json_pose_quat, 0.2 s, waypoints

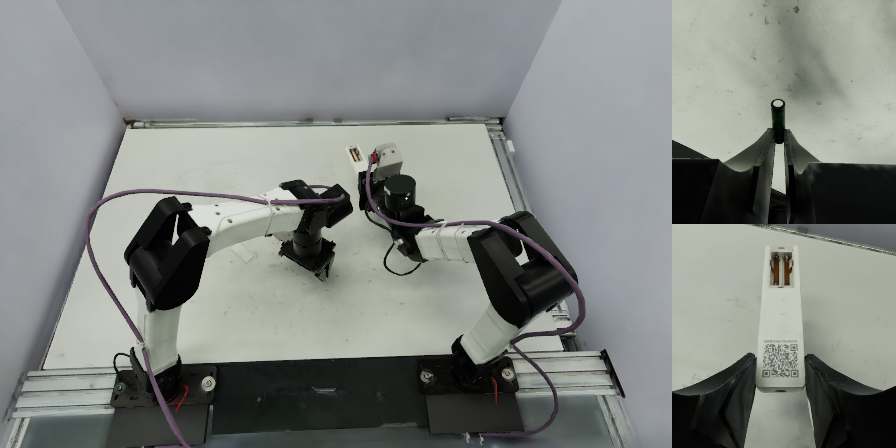R 416 -132 127, 93 27 -24, 28 -96 1, 36. L 218 -11 59, 3 4 -100, 81 -58 1, 9. Camera -185 -26 867, 55 -2 -83, -4 -100 1
{"right": {"position": [0.416, -0.132, 0.127], "rotation": [0.082, -0.780, -0.115, -0.609], "gripper": 0.036}, "left": {"position": [0.218, -0.011, 0.059], "rotation": [0.009, -0.889, -0.458, -0.023], "gripper": 0.009}}

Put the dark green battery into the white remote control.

{"right": {"position": [0.401, -0.101, 0.101], "rotation": [0.106, -0.778, -0.145, -0.603], "gripper": 0.000}, "left": {"position": [0.239, 0.018, 0.077], "rotation": [-0.006, -0.904, -0.426, 0.022], "gripper": 0.000}}
